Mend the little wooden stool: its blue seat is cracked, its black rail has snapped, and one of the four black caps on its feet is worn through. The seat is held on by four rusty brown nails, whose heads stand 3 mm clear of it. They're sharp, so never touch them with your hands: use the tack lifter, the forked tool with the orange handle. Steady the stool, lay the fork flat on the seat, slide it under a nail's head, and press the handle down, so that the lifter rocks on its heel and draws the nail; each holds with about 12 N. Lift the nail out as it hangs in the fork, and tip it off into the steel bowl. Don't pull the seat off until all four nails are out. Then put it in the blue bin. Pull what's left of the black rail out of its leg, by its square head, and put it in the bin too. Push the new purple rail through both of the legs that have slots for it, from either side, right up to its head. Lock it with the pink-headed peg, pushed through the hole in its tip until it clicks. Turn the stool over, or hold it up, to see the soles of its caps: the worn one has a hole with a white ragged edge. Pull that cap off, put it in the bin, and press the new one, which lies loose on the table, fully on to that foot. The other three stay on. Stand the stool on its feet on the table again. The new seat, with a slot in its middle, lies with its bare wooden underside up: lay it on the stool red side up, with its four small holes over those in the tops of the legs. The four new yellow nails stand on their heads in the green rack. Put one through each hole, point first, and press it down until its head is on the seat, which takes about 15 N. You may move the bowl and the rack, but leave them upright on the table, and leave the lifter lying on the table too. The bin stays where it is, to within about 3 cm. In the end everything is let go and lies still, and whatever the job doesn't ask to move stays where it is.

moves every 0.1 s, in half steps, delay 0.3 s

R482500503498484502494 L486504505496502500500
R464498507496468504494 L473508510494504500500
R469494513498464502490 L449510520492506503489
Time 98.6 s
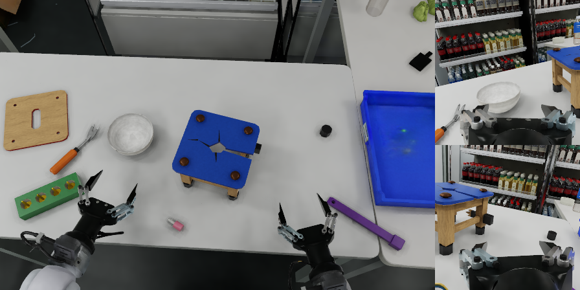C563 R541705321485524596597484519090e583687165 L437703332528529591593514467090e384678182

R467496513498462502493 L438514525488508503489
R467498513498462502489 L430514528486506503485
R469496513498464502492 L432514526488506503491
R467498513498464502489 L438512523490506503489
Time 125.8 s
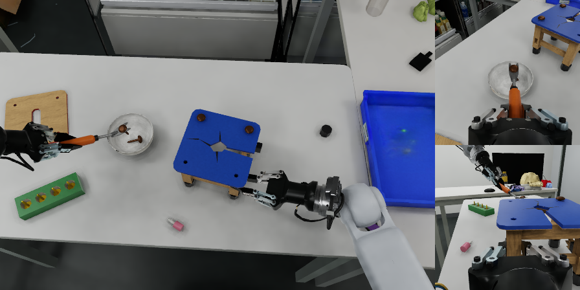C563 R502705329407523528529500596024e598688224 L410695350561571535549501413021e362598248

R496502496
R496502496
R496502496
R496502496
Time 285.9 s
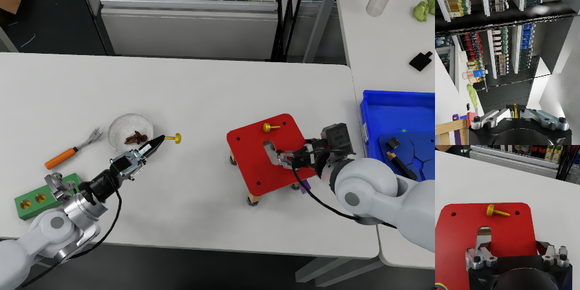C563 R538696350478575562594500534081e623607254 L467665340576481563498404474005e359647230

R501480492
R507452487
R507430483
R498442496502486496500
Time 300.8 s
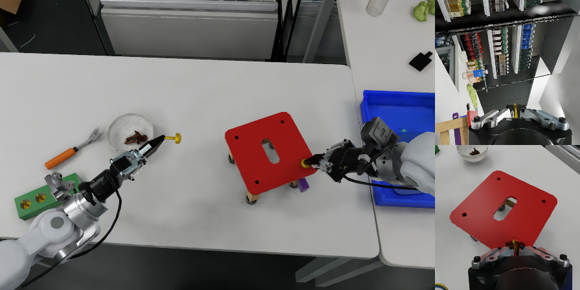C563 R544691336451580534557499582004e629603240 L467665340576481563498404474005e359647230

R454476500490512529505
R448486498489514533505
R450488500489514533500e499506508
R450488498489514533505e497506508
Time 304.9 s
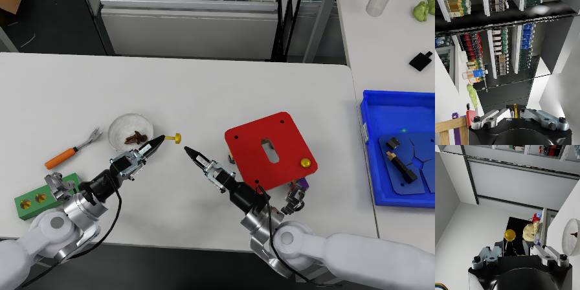C563 R477669334423486563503597525034e611646261 L467665340576481563498404474005e359647230

hold
R497498506500498502500
R491496511500496504500
R484492521500494504500
R476490528502492504500
R478490526502494504500
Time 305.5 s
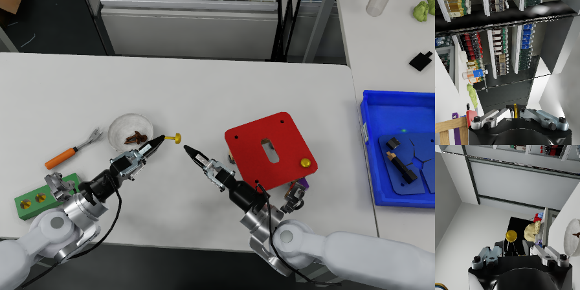C563 R476668335423485562501597525034e610646262 L467665340576481563498404474005e359647230

R482496522e484518505
R491500511500500500466e494516497
R498502502500500500466
R500502498500500498478
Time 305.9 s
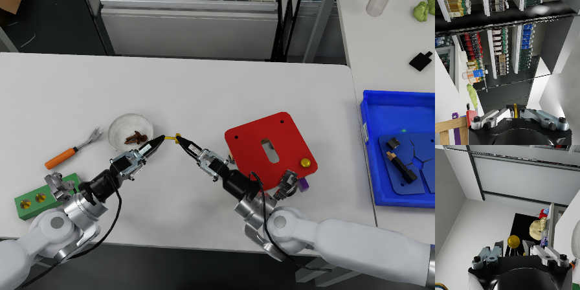C563 R472666340421482558497597526034e607647265 L467665340576481563498404474005e359647230

R500502500500500498479
R500502498500500498479 L500500502500498500521
R500502498500500500479 L500500502500498500521
L502500500500500498517
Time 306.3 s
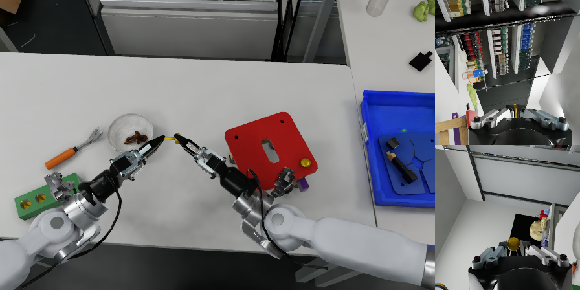C563 R471666341421482559497597526022e606649265 L467665340576481563498404474005e359647230

L502500500500500498505
hold
hold
hold
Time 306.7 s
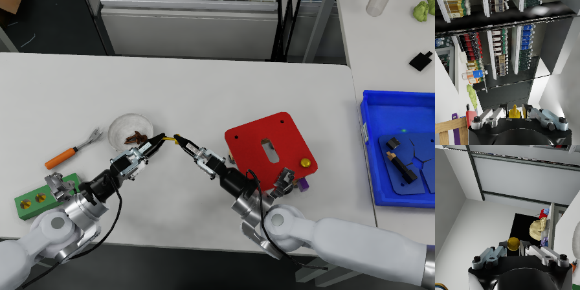C563 R471666340421482559497597526022e606649265 L467665340575481563498404474025e359646230

L489502491
L478506482
R510504505505494486490 L458514477505504510500
R521508510512488471490 L444522474508508519500
R530506518515488465490e531452491 L431530486510508529500
R525508514513488467490e525458492 L431532488513510533500
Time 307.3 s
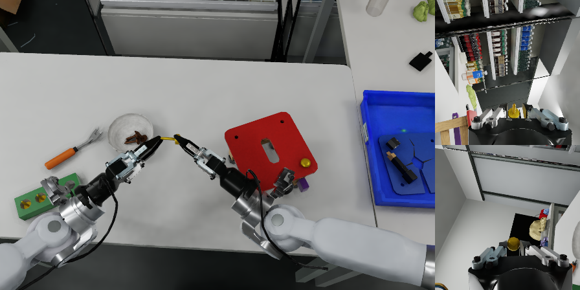C563 R471666340420483558499596526022e607648264 L464666337576481562498404473025e357644229

R517502511509492481490 L455520496508506519500
R517502511508492479490 L454518498508506519500
R519514507510488471490 L447524488512510527500
R519502510509494481490 L452518500510504521500
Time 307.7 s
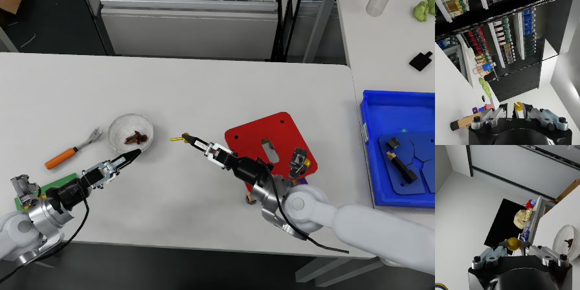C563 R475668342414496550516592535022e611640263 L453670334582490556512407465025e354634225

R519504510508492479490 L454518498508506521500
R519514507512488469490 L445522490512512527500
R519502512508494479490 L452514500510504519500
R517504509509492481490e506482498 L454514500510504519500
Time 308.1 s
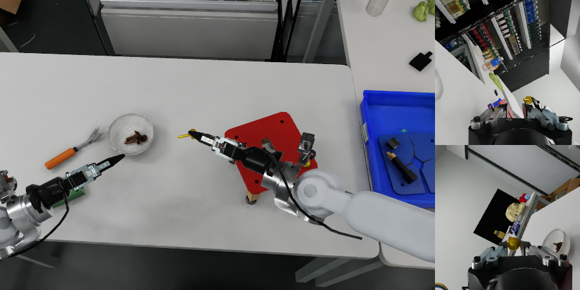C563 R479669344410507544528586543022e614633263 L444675332586500551525413458025e353629224

R521516506510488471490e506478498 L445522490512510529500
R519502514509494481490 L452514500508506521500
R517494515510494481490 L452512498510506519500
R521508508512488471490 L443522489512510527500
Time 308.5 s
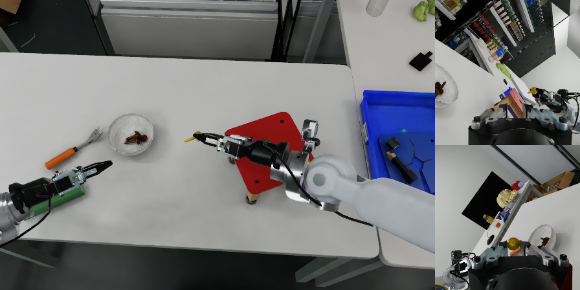C563 R482672344410520538539577551022e615628263 L434679330588511546536421450025e353625223

R517502511508492479490 L452514500508504519500
R517504511508492479490 L454512500510506519500
R519514507510488471490 L445522490512512529500
R513502511509494481490 L454512500510504519500
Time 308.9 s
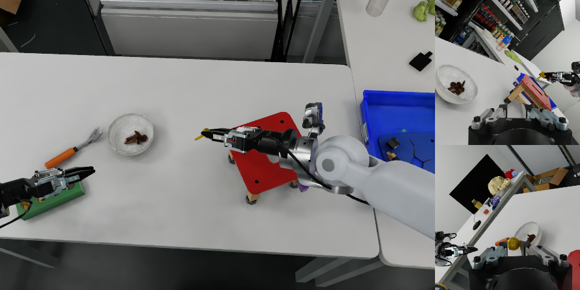C563 R486673346412531535546567558022e615623264 L425684328588522542544431443025e353622222

R515504509508492479490 L456508500509504517500
R521514506510488469490 L447522490512510525500
R523504514513486467490 L433522495514510529500
R523506514515486467490 L437518495512508529500
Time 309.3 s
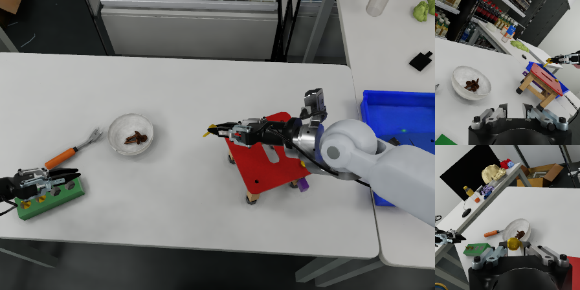C563 R490674348416543532553554565022e614617265 L416687327586533539551443435025e353620221

R525510512513486465490 L441516495512508527500
R525508512513486465490 L443516495512508525500
R525506514515486467490 L450516496510508523500
R525508512513488467490e469432515 L451514494510508521500
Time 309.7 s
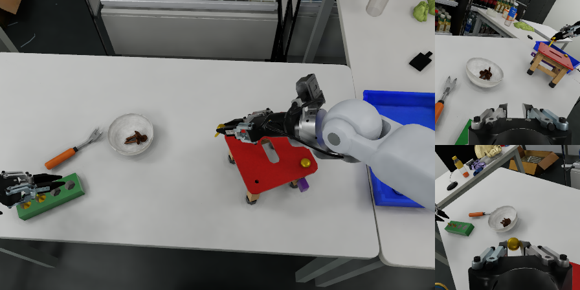C563 R495676350424558529556537574022e613611267 L406692325582545536555458428025e352618220

R525510510513488465490e461424515 L454512496512506521500
R527508512513486465490 L454514496510506521500
R523514510510490475490 L459516491508506519500
R515518507507494483490e469458509 L461514493507506517500
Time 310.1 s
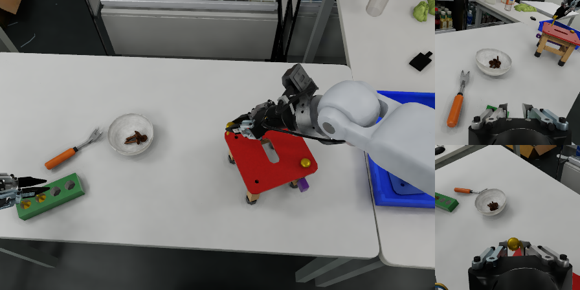C563 R500679353439574529555513583022e607600269 L394696324575556535556475421025e352616219

R508524501501496490490e471462508 L461514493507506517500
R504522502 L463514495505506518500
R504516502 L465514495505504516500
R500508498 L470510496507504513500e502484502
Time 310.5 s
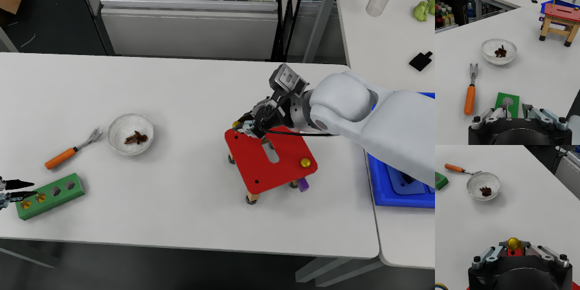C563 R504681354449580530550499587022e602591271 L386700322568564536555488417025e352614218

Re482472501 L476516496505504512500
Re476466502 L484518499503502508500
R504502500 L496518502
R502504498 L502518502
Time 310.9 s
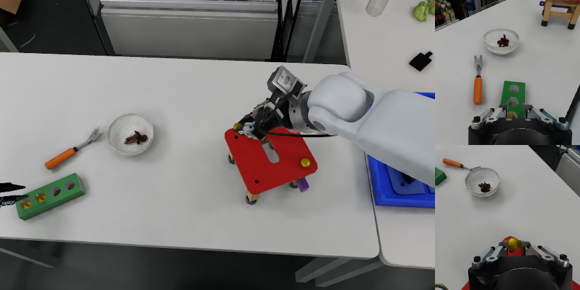C563 R504684355449581530550499587022e599589272 L380703321563569536553497415025e353612218

L504516502500502502500
Re480472500 L502514502
Re478468500 L504512506
L504512506
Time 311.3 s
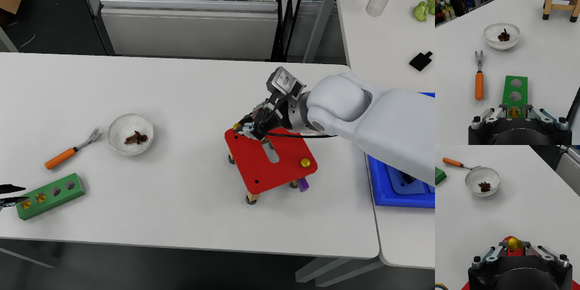C563 R504684355450581530549499587022e597586272 L379706321561570536552499415025e353613219

L502508502
hold
hold
hold
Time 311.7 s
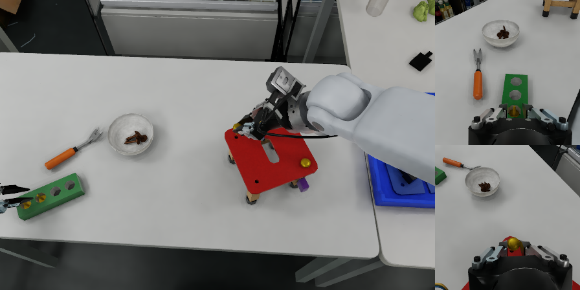C563 R504684355450581530549498587022e595583273 L380708322561571536551500414025e352615220

hold
hold
hold
hold
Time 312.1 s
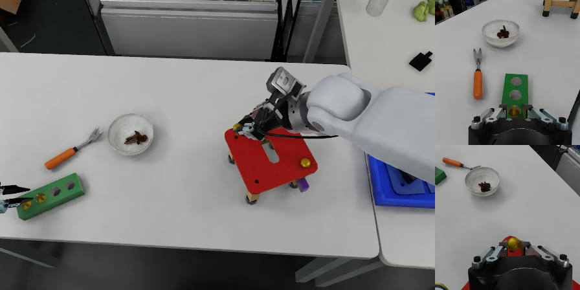C563 R505684355450581530549499587022e595583273 L380709322561571536551500414025e352615220

R500504500
R498508498
R500514498
R500516500
R502516500
R502514502e488494505
